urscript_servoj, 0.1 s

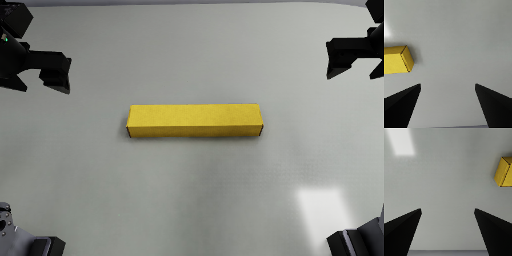R joints -1 72 56 -54 0 0, 271 -296 173, 34 -1 -94, 2 100 0, 79. L joints -6 66 54 -57 -1 -1, 248 267 172, 35 -3 -94, 10 99 1, 79. Camera -88 8 471, 62 -1 -78, -2 -100 0
servoj([-0.0226, 1.2636, 0.9820, -0.9468, 0.0036, 0.0037]) # right
rq_move(25) # right
servoj([-0.1074, 1.1528, 0.9418, -0.9971, -0.0198, -0.0096]) # left
rq_move(25) # left

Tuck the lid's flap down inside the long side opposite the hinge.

halt
